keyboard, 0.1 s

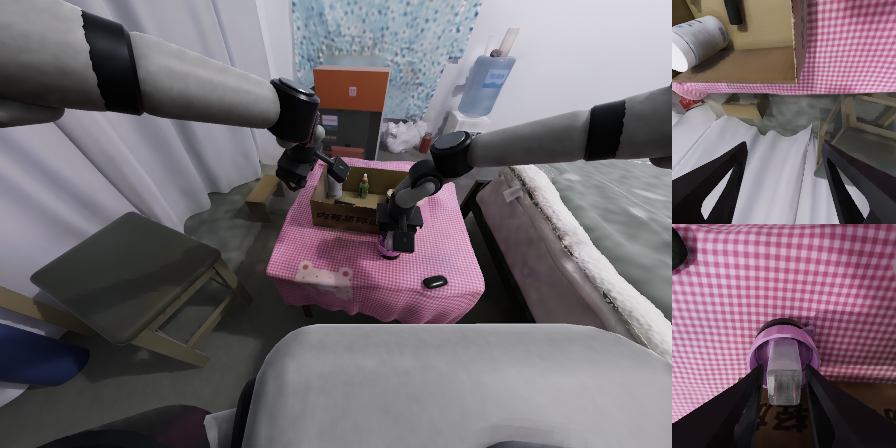R 145 409 344, 0 100 0, -99 0 13, 38. L -97 281 439, -25 90 36, -32 27 -91, 68. Base. Camera 461, -1 72 70, 100 1 0

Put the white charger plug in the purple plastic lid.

R> w1 z2
